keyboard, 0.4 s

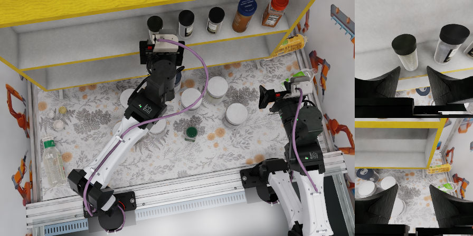R 306 840 295, -16 21 96, 99 1 17, 76. L -49 754 399, -7 12 99, 99 10 5, 66. Camera 1130, 0 98 22, 100 0 0

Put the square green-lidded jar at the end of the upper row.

L> d14 f9 s43 k1 l1
